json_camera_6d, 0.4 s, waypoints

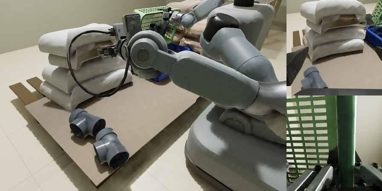R 130 -709 1402, -68 -54 49, 10 -73 -67, 9. L -113 -178 649, -42 -26 87, 90 -26 36, 101. Camera 756, 0 -82 -58
{"right": {"position": [0.130, -0.709, 1.402], "rotation": [-0.725, 0.408, -0.554, 0.100, -0.734, -0.672], "gripper": 0.009}, "left": {"position": [-0.113, -0.178, 0.649], "rotation": [-0.133, -0.931, -0.340, 0.896, -0.260, 0.360], "gripper": 0.101}}

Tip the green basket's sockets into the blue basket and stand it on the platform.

{"right": {"position": [0.154, -0.687, 1.375], "rotation": [-0.730, 0.428, -0.533, 0.201, -0.611, -0.765], "gripper": 0.000}, "left": {"position": [-0.113, -0.178, 0.649], "rotation": [-0.133, -0.931, -0.340, 0.896, -0.260, 0.360], "gripper": 0.101}}
